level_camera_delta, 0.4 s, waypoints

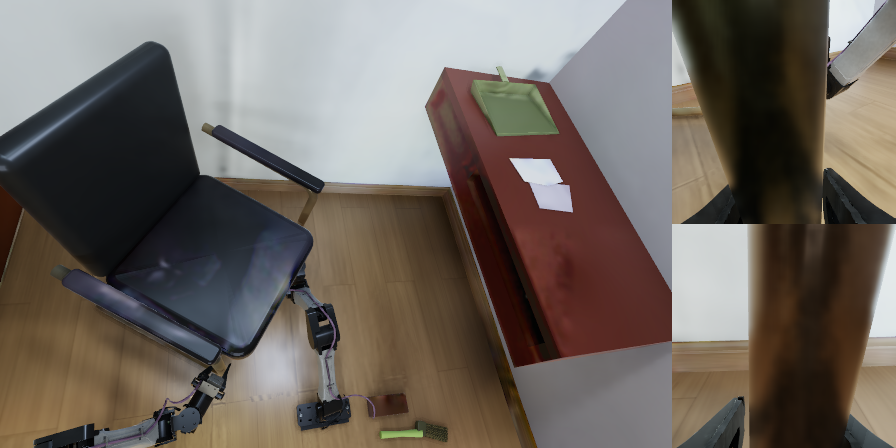R 164 1285 685, -9 -7 99, 100 0 9, 39. L -33 1228 168, 39 3 92, 92 6 -40, 36. Camera 1460, 23 84 50, 96 -26 0

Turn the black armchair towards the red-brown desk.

R465509500497485499498 L516491496499501493498
